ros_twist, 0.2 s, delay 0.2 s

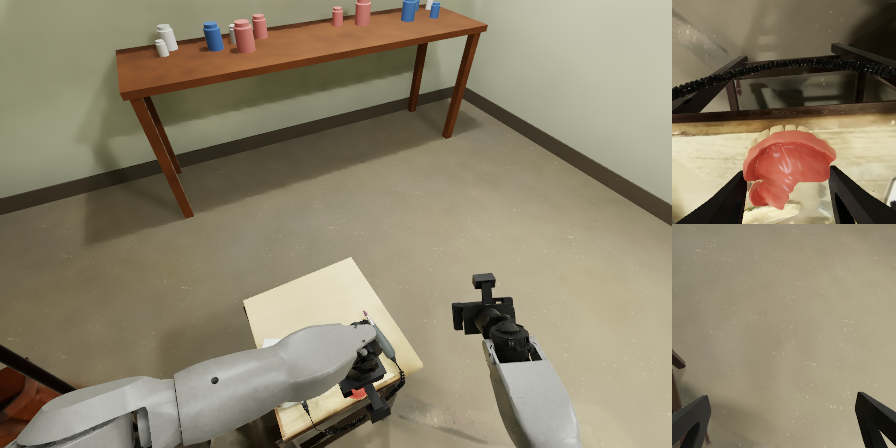R 589 -286 116, 78 -9 -62, 2 -99 16, 89. L 427 13 38, -1 0 -100, -40 91 1, 52. Base. Camera 159 58 859, 69 1 -72, 1 -100 0

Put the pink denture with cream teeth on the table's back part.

right_twist: {linear: {x: 0.000, y: 0.000, z: 0.000}, angular: {x: 0.00, y: 0.00, z: 0.00}}
right_gripper: {position: 0.089}
left_twist: {linear: {x: 0.001, y: 0.006, z: 0.000}, angular: {x: 0.00, y: 0.00, z: 0.00}}
left_gripper: {position: 0.039}
cmd_vel: {linear: {x: 0.000, y: 0.000}, angular: {z: 0.00}}
